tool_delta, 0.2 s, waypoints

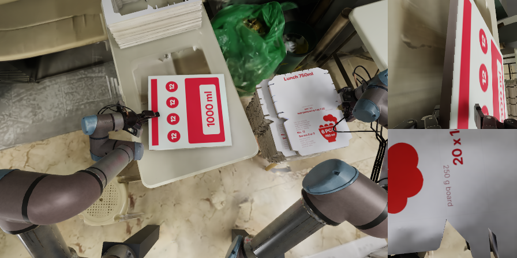R 649 988 356, 0 100 0, -6 0 100, 87. L -218 994 332, 73 61 31, 61 -78 12, 48. Camera 1036, -3 96 26, 100 3 0

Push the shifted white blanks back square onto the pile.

R524497494499500498501 L496498503532496501521
